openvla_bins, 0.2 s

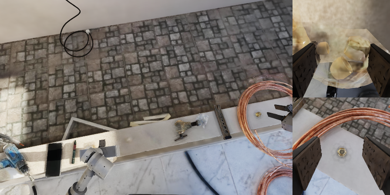R 605 64 876, -39 -16 91, 76 -62 21, 49. L -191 262 893, 0 25 97, 99 -12 3, 50. Camera 972, -2 -35 -93

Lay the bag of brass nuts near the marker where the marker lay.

128 128 128 128 128 128 155 138 122 128 129 128 127 21
